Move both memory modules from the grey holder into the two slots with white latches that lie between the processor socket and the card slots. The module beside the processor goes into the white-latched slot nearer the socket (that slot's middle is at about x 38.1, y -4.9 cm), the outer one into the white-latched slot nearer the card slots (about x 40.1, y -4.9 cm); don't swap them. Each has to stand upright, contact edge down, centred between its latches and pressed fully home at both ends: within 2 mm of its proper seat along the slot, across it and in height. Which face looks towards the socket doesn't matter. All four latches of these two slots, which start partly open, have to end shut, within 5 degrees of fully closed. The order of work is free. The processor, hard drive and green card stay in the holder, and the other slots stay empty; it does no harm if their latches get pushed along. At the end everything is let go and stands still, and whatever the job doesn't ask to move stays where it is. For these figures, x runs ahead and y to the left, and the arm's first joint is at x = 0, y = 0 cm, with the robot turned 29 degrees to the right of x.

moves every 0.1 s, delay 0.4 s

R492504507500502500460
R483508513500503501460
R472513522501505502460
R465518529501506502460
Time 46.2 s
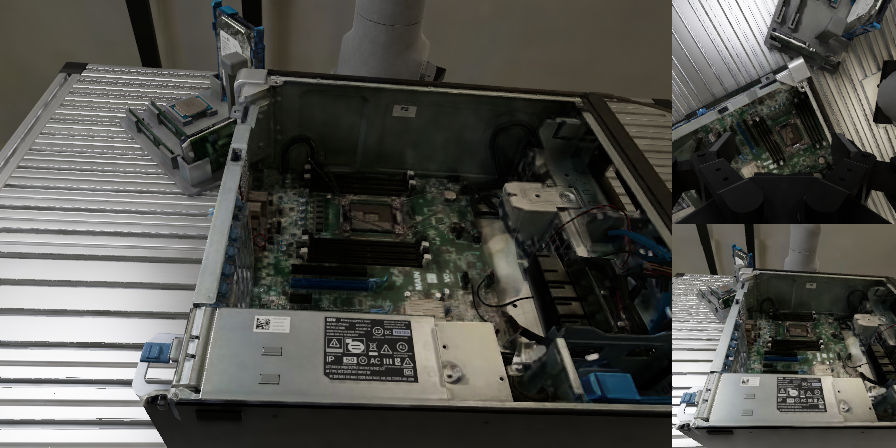C546 R491531365502600501544498590085e543449471

R462521532501507503473
R472517525500504502485
R473518525500504503500
R472520525501504503500
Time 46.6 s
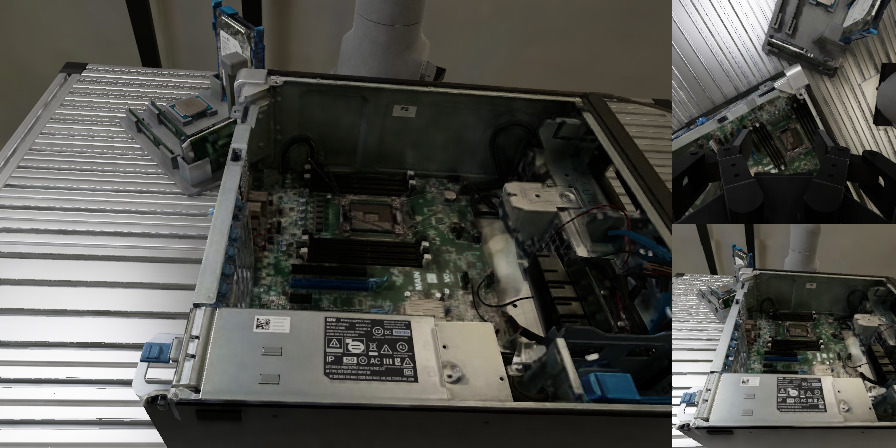C546 R488532367502600501546498589056e543449471

R468523529501505504500
R476519523501504503500
R475523523501504502500
R474527522501504502500
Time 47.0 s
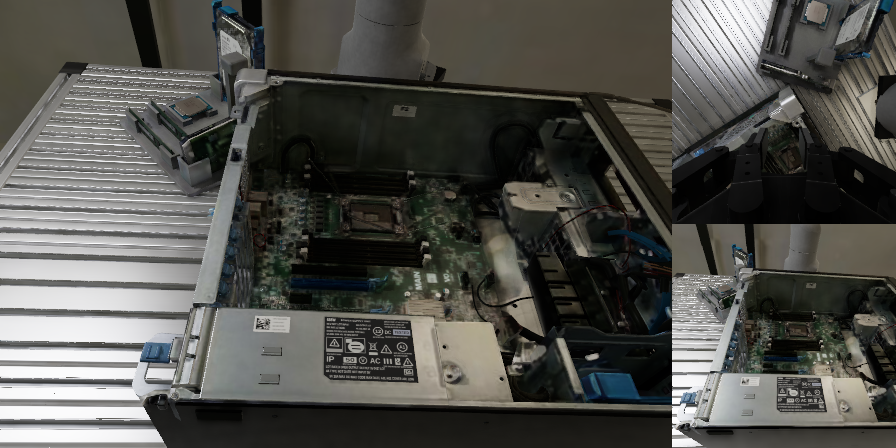C546 R477537375501600502553498585029e545449470

R469532525501505503500
R476527520502503502500
R477531520502503501500
R476534519503504502500
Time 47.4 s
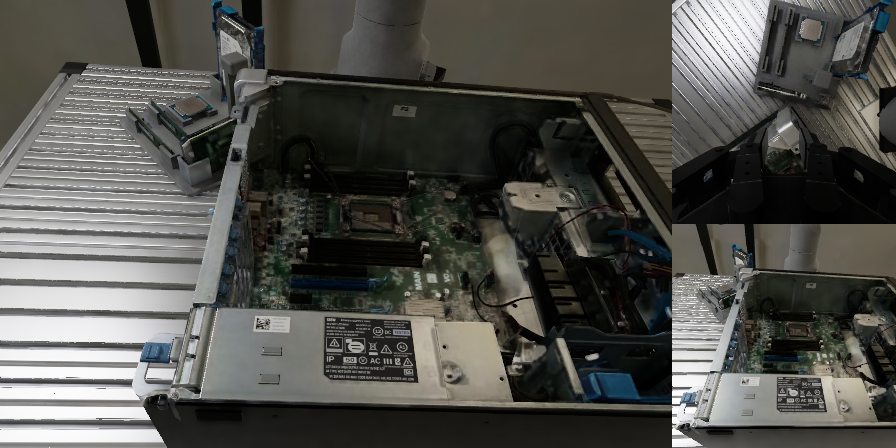C546 R470542382499600502558499581029e546449469

R473539521503505502500
R479532517503504501500
R480536516503505501500
R480539516502505502500
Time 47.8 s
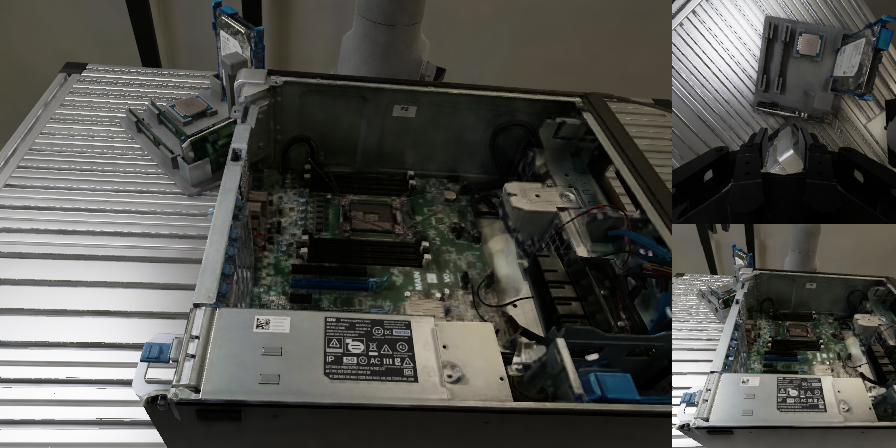C546 R463548388497600502562500578029e545448467

R478544518502506502500
R484536515503505501500
R486539514503506501500
R486542512503506502500
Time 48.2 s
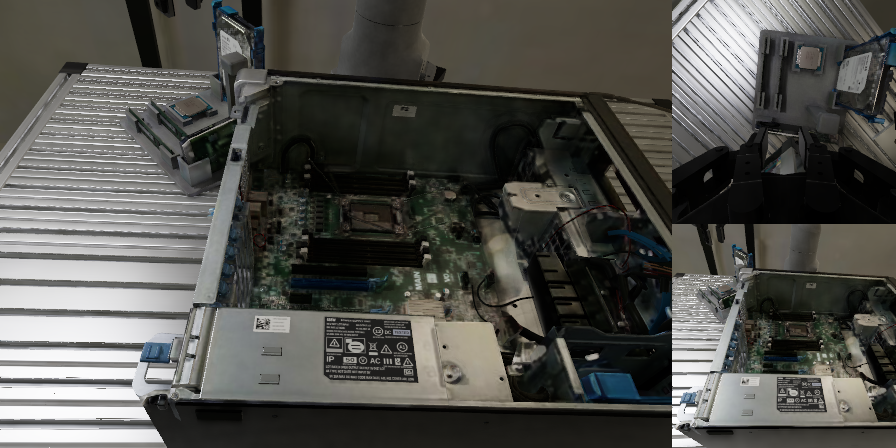C546 R457557392496600503566500575029e542445461

R486546512503507502500
R489540512503506501500
R491537511503504501500
R492533508502503501500
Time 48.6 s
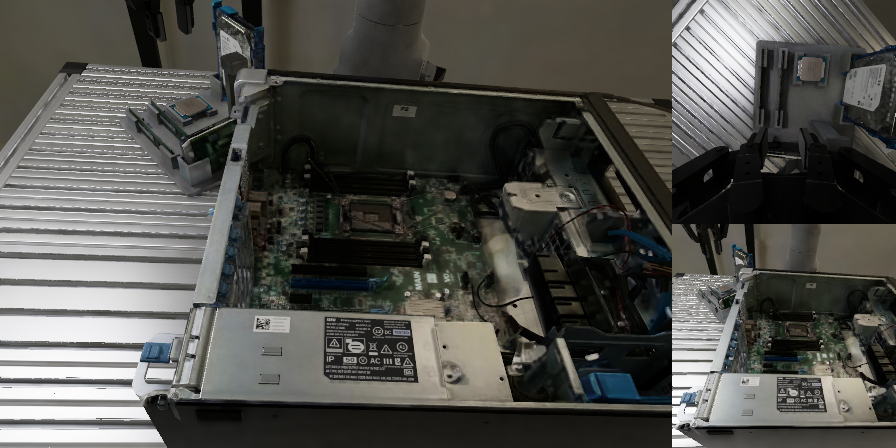C546 R452567396495600504570501572029e536443455

R494529507
R495526507
R496523507
R497520506
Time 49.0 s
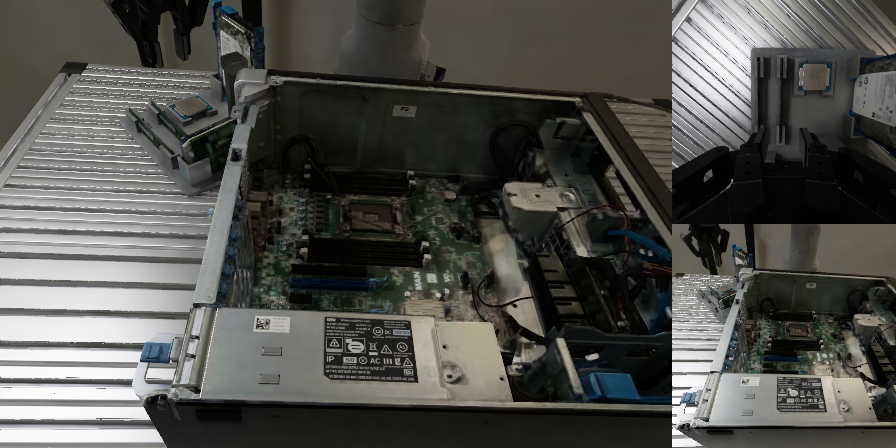C546 R450576398494600506573500568029e529441448

R497518506
R497517505
R497516505
R497516506
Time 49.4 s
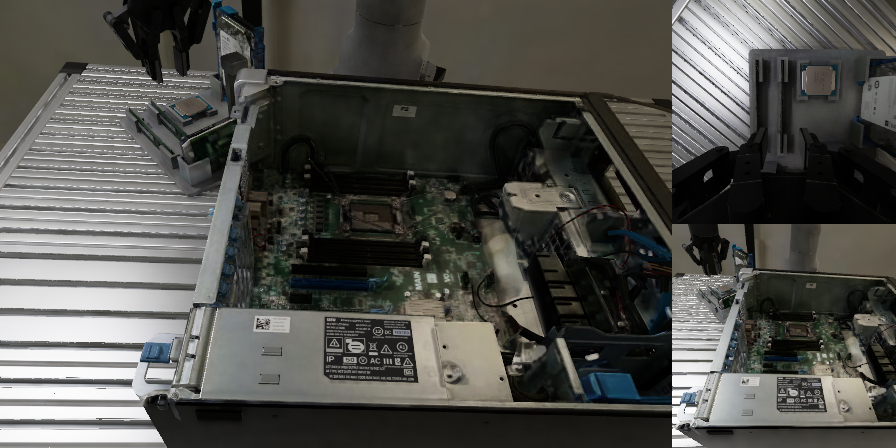C546 R448583399494600506574501568029e522441442

R497513505
R498511505
R498508504
R498506504
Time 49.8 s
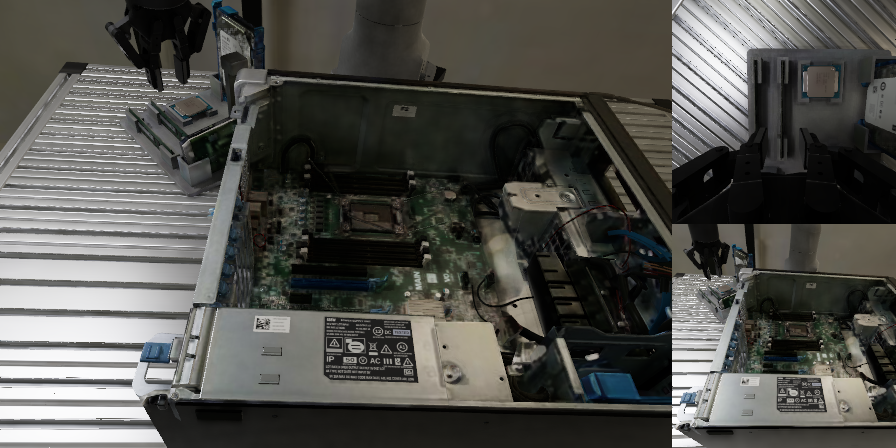C546 R448586399494600506574501568029e519441439

R498506504
R498506504
R498506503
R499505502
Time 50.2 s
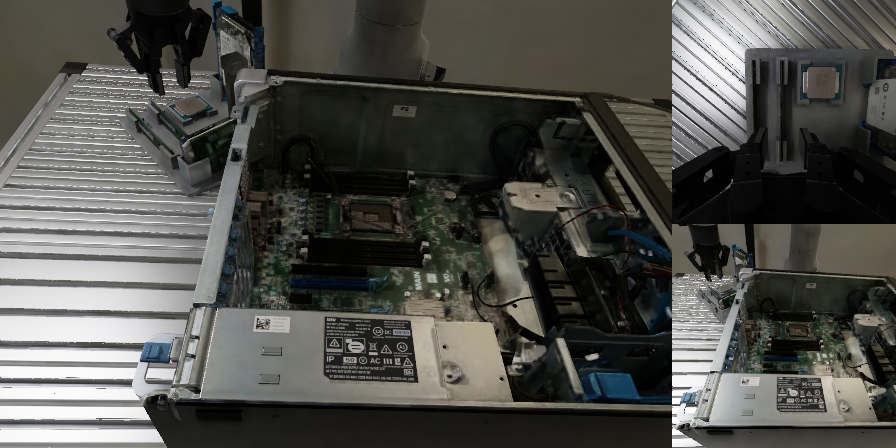C546 R448587399494600506574500568029e518441438

R500503501
hold
hold
R499498500
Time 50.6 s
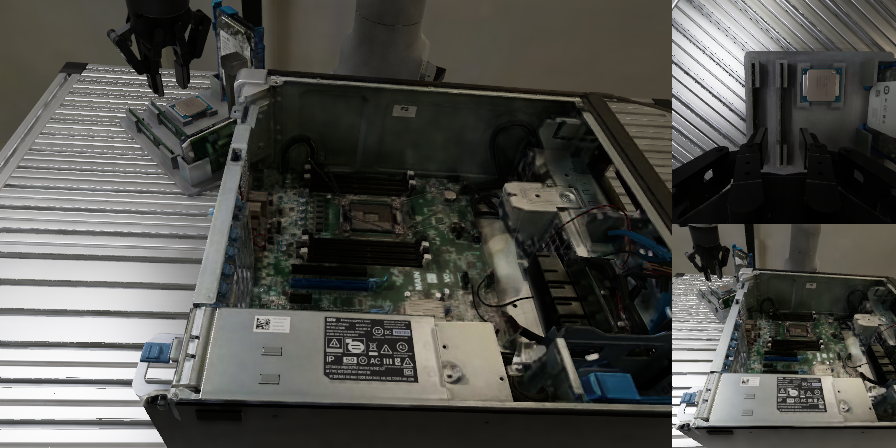C546 R447588400493600507574501567029e517441437

R499498500
R499498500
R499498500
R499498500
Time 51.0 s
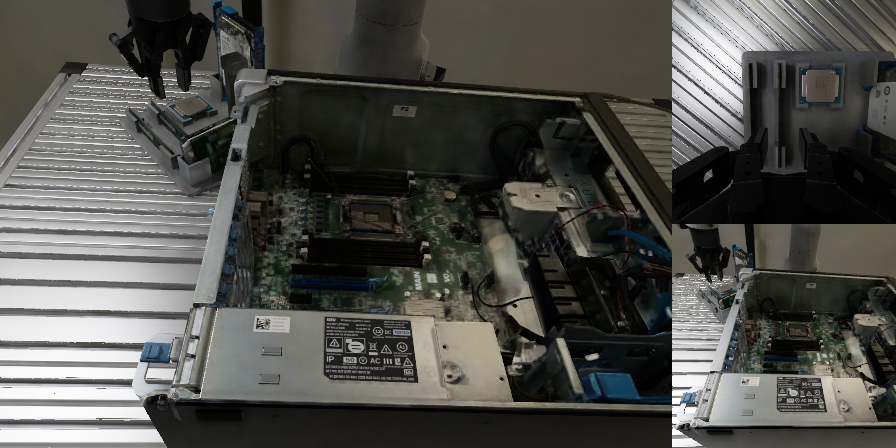C546 R448589400494600507574500567029e516442437

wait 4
R503511496500500500490
R504521493500500500490
R504523492500500500490
R506530492
R507531492
R506529492
R504526492
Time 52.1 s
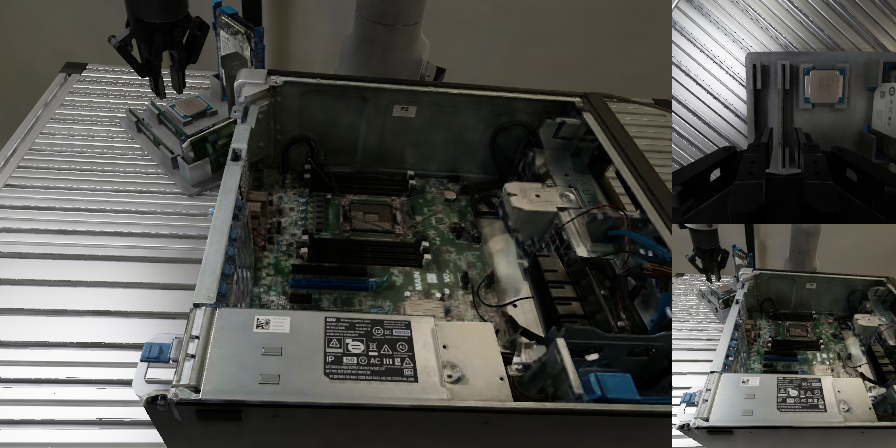C546 R447590400492600506574501567020e515442435

R502520493
R501517493
R500515493
R500514493
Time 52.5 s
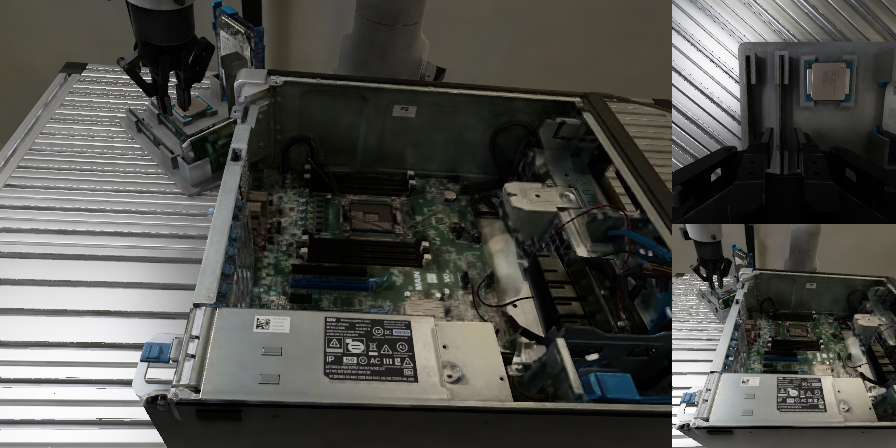C546 R448597399493600506574501567019e508444430

R501514493
R501514494
R501513494
R500512494
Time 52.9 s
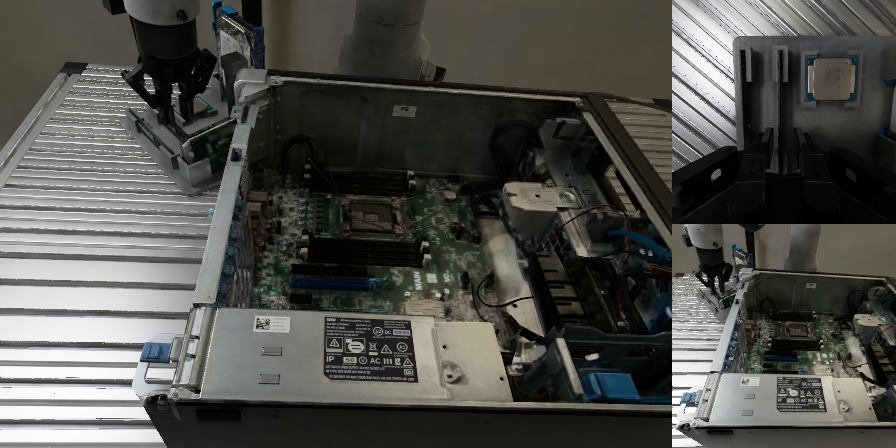C546 R448601399493600507574501567019e505445427

R500509494
R500508494
R500506494
R501506494
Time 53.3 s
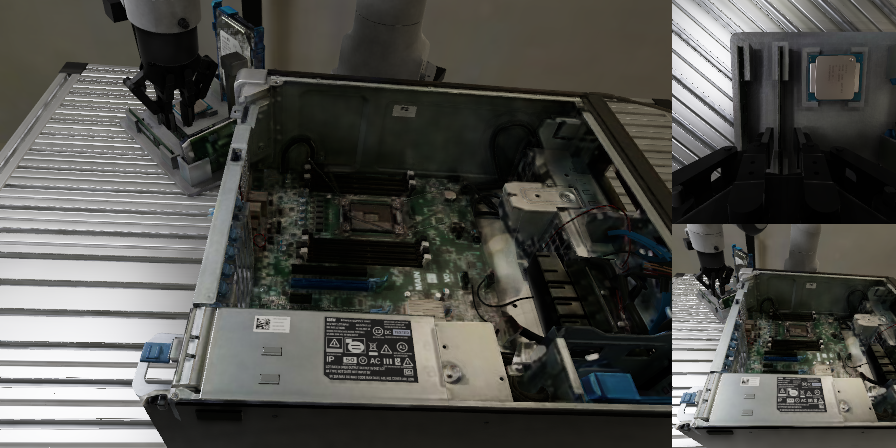C546 R449603399493600506574501567019e502446425

R501505494
R501505495
R501504497
R500503499
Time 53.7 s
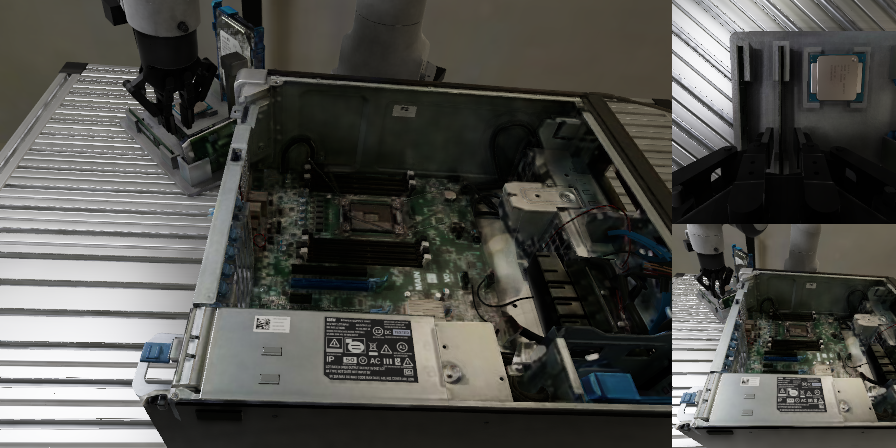C546 R448604399493600507574501567019e501447424

hold
hold
R499498501
R499498501
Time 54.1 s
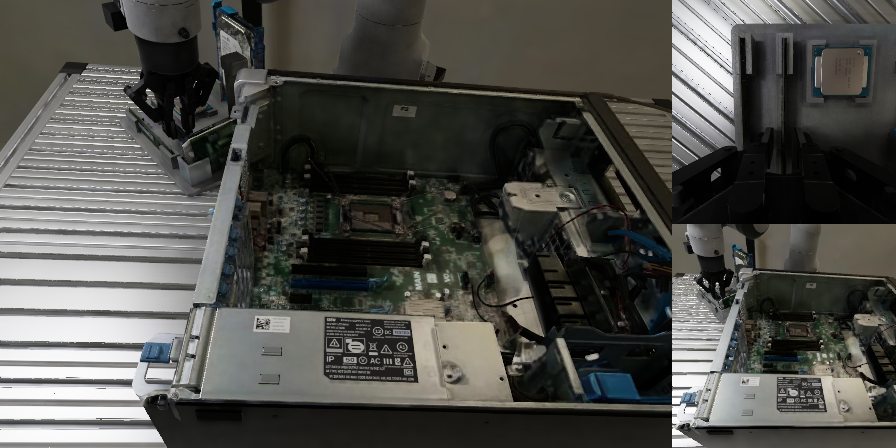C546 R449605397493600507574500567019e500447422

R500498501
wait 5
R501498500500499500481
R501498500500499500481
R501498500500499500481
R501498500500499500494
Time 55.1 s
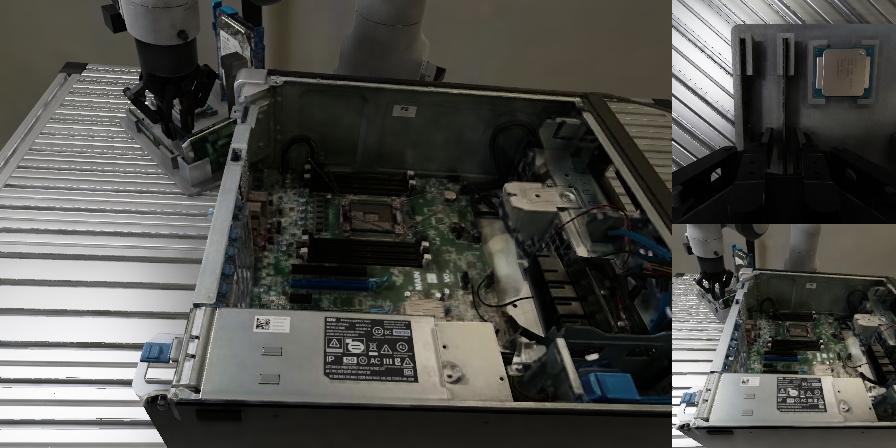C546 R448606397493600507574500567019e500448422

hold
hold
hold
hold
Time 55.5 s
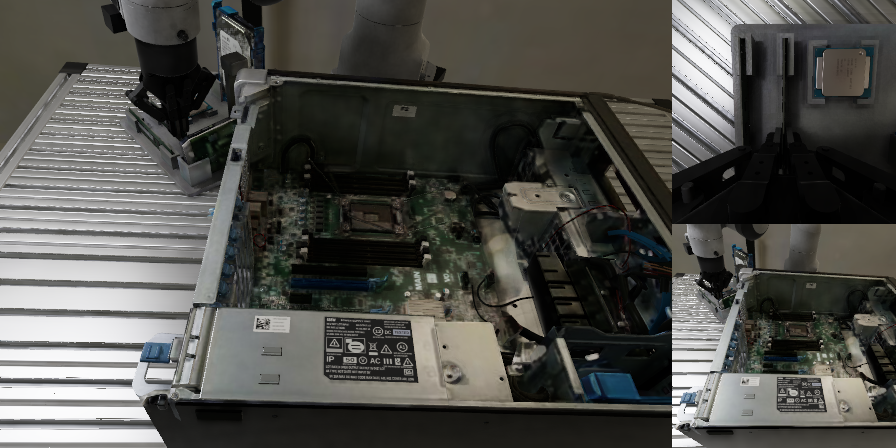C546 R448606397493600507574500567002e500448422

hold
hold
hold
hold
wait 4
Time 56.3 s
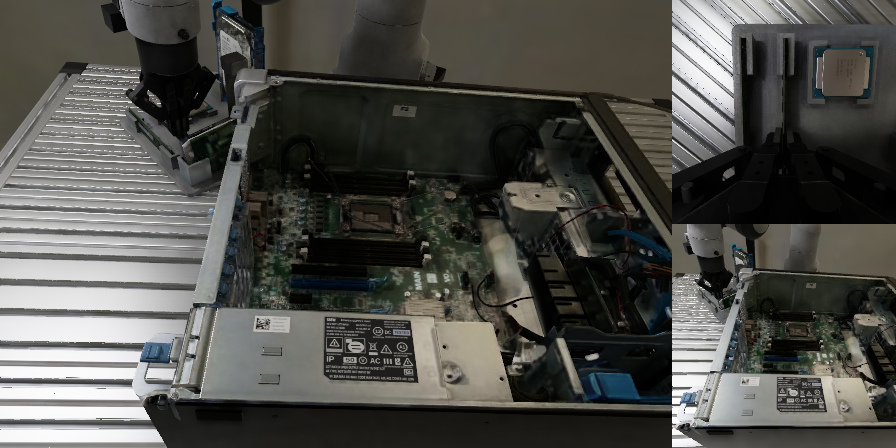C546 R449605397493600507574500568002e500447422

hold
R500499501
R500497501
R500494501
R500492501
R501491501
R500490501
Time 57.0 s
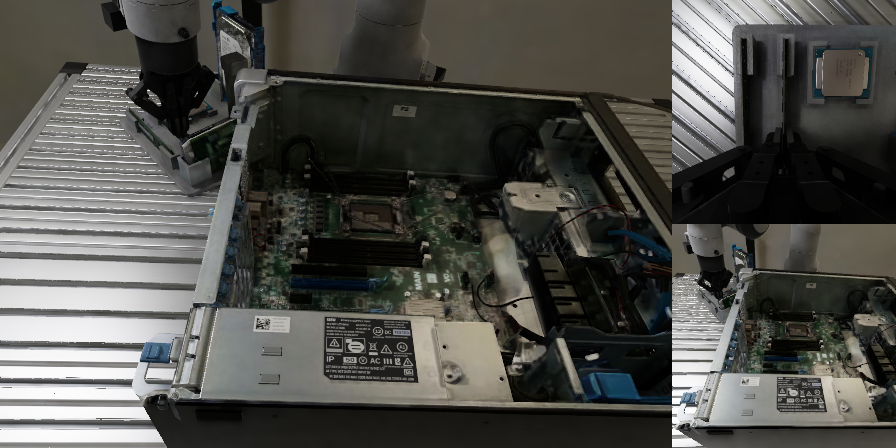C546 R449605397493600507574501568002e501447422

R500489501
R500489500
R500486500
R500484500
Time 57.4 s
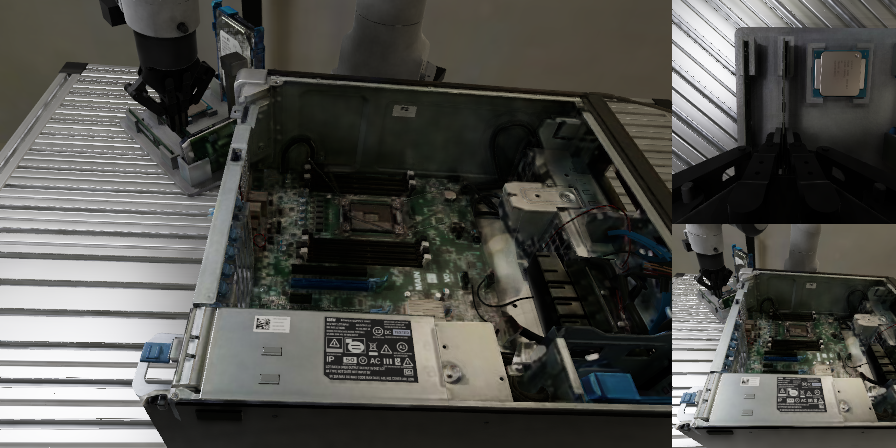C546 R449603397493599507574500568002e502446424

R500487500
R501492500
R503497500
R504501501
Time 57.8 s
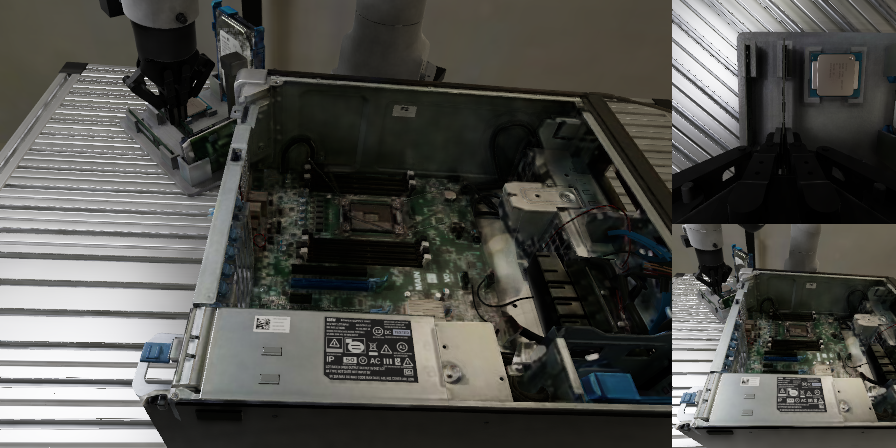C546 R449600397493599508573500568002e505445426

R503503501
R503503501
R502503501
R502503501
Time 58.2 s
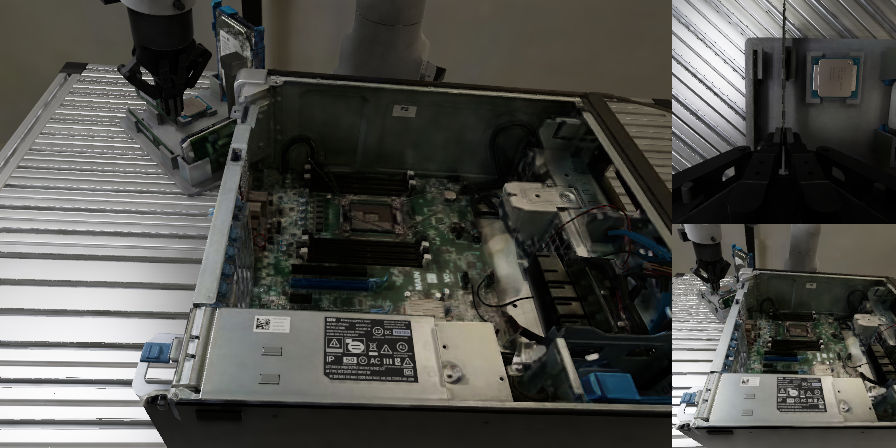C546 R448597397492599507573501569002e508444429

R502503501
R502503501
R501502502
R500502502
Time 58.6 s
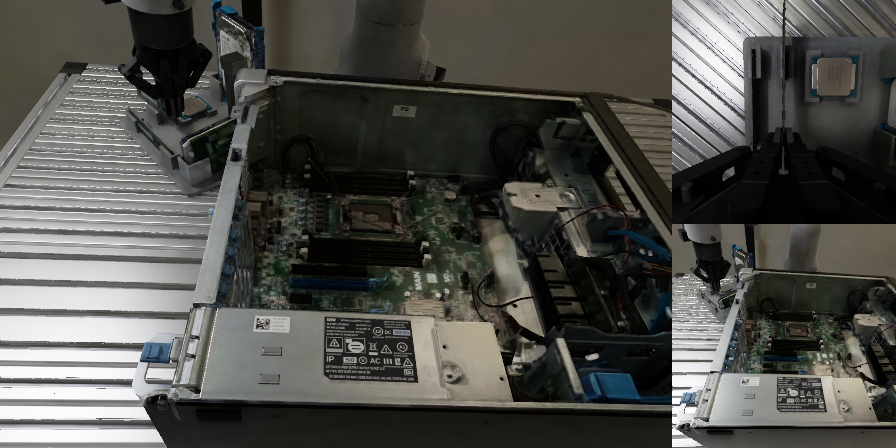C546 R448597397492599507573501568002e508444429

R499502502
R499501501
R498501500
R498501500
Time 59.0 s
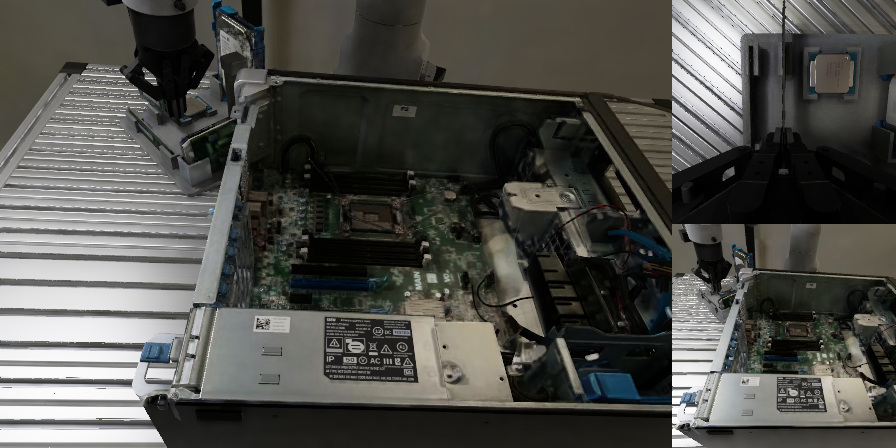C546 R449597397493600507574501568002e509444429

R498501499
R498501499
R498501499
R498501499
